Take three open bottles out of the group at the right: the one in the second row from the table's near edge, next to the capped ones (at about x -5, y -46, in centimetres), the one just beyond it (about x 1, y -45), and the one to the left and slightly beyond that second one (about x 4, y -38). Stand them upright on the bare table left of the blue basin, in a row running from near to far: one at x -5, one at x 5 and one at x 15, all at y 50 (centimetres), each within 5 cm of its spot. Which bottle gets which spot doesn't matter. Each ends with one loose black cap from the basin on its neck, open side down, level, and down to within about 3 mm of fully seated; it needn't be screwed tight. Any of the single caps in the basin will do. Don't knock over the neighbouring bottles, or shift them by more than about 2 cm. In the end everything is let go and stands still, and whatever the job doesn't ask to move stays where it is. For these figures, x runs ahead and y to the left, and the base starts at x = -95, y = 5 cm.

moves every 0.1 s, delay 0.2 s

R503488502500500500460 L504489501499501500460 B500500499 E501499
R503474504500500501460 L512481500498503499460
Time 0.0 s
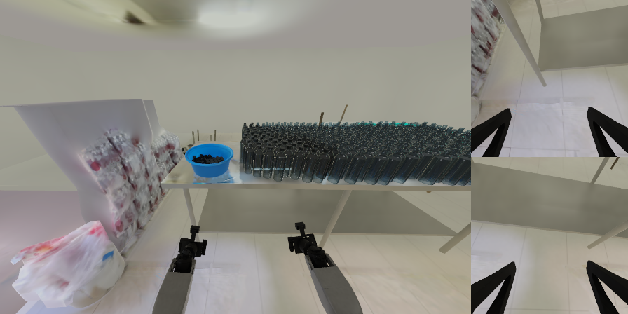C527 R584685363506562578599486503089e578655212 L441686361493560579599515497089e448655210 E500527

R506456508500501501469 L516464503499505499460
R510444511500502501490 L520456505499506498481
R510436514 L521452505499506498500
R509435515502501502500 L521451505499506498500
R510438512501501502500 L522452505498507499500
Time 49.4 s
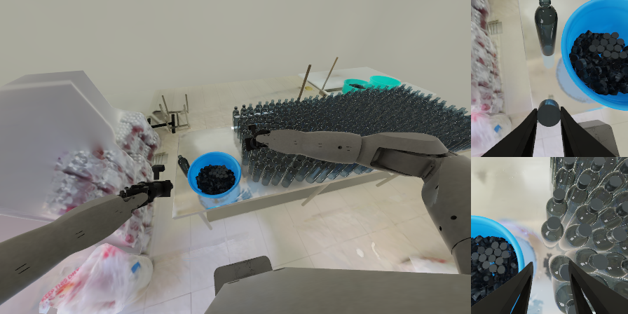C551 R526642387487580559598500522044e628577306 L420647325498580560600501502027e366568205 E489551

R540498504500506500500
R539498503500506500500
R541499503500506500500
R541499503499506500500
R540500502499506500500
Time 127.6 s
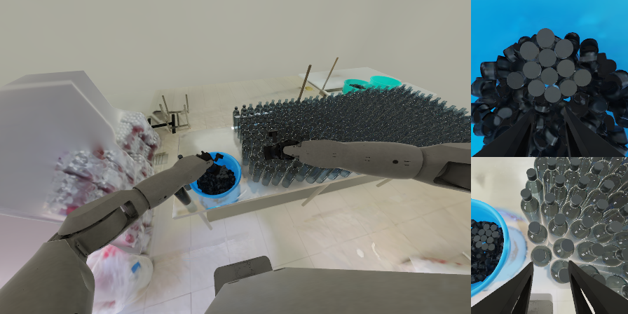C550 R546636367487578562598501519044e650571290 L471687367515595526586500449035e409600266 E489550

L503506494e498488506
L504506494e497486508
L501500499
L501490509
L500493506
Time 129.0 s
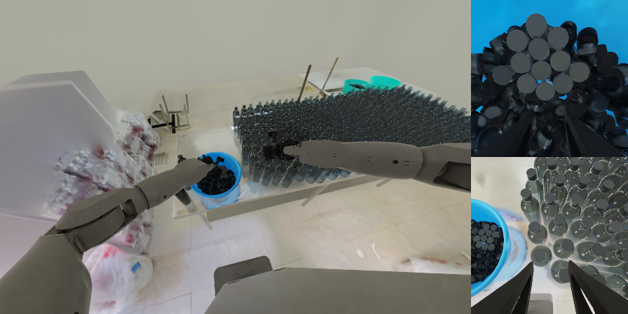C550 R546636367487578562598501519044e650571290 L472691365514596525586500449035e409598267 E489550

L500513501
L501511500
L501511500
L502506502
L504502504
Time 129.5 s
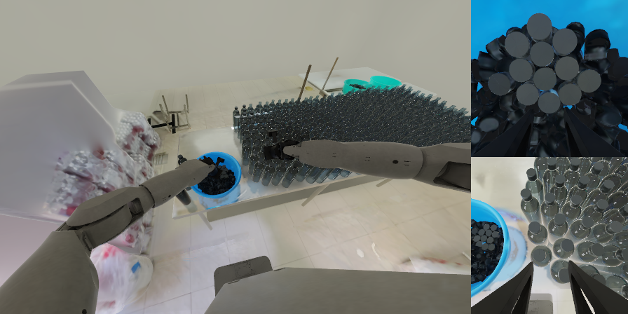C550 R546636367487578562598501519044e650571290 L471696367514596526586501449035e412599269 E489550

L505500506
L505500507
L503500504500500500479
L501500500500500500479
L499500499500500500488
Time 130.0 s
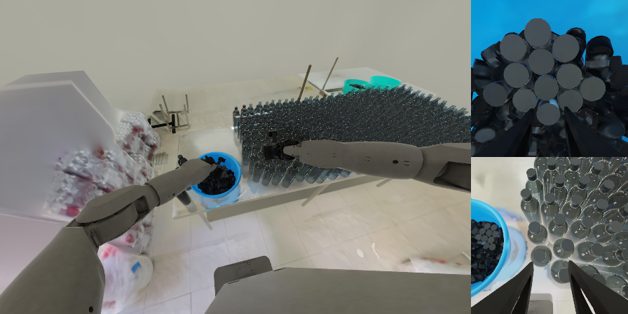C550 R546636367487578562598501519044e650571290 L473697369515596525586500449031e415600271 E489550

L498500499500500500489
L499500499500500500489
L498500498
hold
L499492499
L499484498
L499478499
L496476500
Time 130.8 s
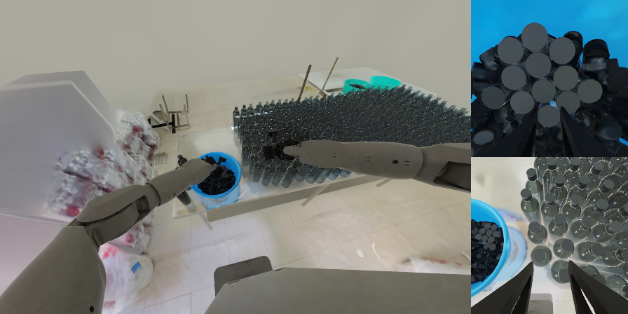C550 R546636367487578562598501519044e650571290 L474697369515595526586500448027e415600271 E489550

L494474503502496500490
L496474504503494500490
L495464500504489499490e482489491
L495455496505486498490e477487488
L495445497506486497490
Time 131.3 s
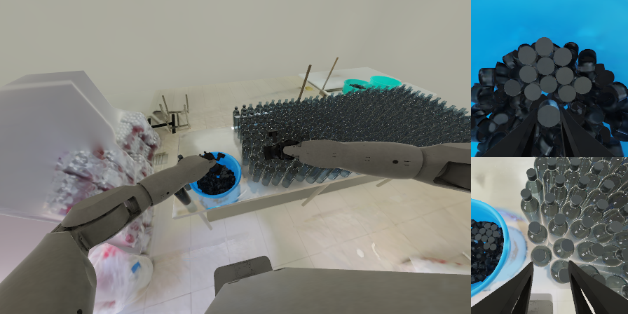C550 R546636367487578562598501519044e650571290 L473686370513595530589502455027e410597268 E489550

L490440503508485498490
L491441499508484497490
L491447493506485497490e478480490
L488456485505485498490e475477488
L482457484506485499490
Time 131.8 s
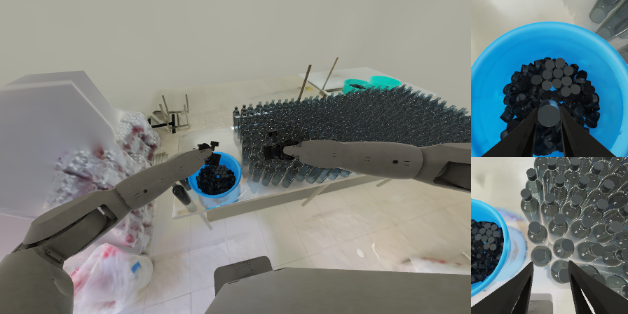C550 R546636367487578562598501519044e650571290 L470659369507590543598502481027e400594262 E489550

L475453484508488499490
L471461475507491499490
L469478469504495500490e467475469
L470487469e470474469
L473489472502500500490
